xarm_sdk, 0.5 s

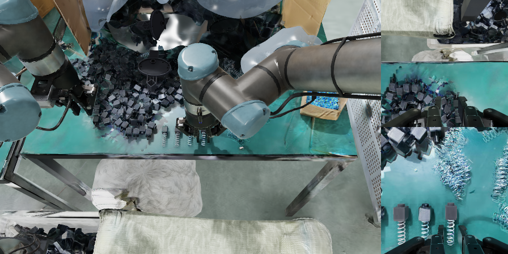R 357 23 20, 0 0 -100, 0 -100 0, 24. L 371 323 141, 0 0 -100, 1 100 0, 28. Camera -1 -10 716, 49 9 -87, 5 -100 -7
right.set_servo_cartesian([357.3, 23.1, 19.7, 179.8, 0.0, 0.0])
right.set_gripper_position(232)
left.set_servo_cartesian([371.2, 323.3, 141.4, 179.9, 0.0, 179.6])
left.set_gripper_position(271)

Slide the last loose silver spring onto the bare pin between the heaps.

right.set_servo_cartesian([357.5, 22.5, 52.9, 179.8, 0.1, 0.0])
right.set_gripper_position(235)
left.set_servo_cartesian([371.0, 323.5, 141.2, 179.9, 0.0, 179.6])
left.set_gripper_position(274)
